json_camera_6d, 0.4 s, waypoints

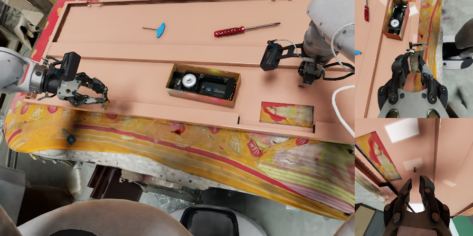R 360 -110 665, 27 33 91, 38 -90 21, 19. L -215 -64 689, 91 22 34, -11 94 -32, 22. Camera 732, -29 -33 -90
{"right": {"position": [0.360, -0.110, 0.665], "rotation": [-0.886, -0.289, 0.363, 0.380, -0.900, 0.212], "gripper": 0.019}, "left": {"position": [-0.215, -0.064, 0.689], "rotation": [0.392, -0.254, -0.884, -0.107, 0.942, -0.318], "gripper": 0.022}}

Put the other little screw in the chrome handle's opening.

{"right": {"position": [0.372, -0.095, 0.703], "rotation": [-0.891, -0.281, 0.357, 0.375, -0.899, 0.226], "gripper": 0.020}, "left": {"position": [-0.215, -0.064, 0.688], "rotation": [0.392, -0.253, -0.885, -0.108, 0.942, -0.317], "gripper": 0.000}}
